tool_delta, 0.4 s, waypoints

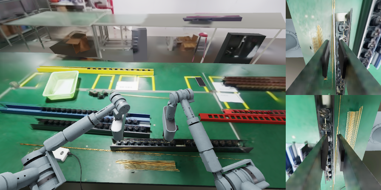R 135 697 425, 0 100 1, -1 1 -100, 16. L -117 699 424, -1 100 -1, 4 1 100, 15. Base. Camera 871, 1 66 75, 100 -1 0

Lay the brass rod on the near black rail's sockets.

R502507486500500500499 L501494485500500500499 B500500500
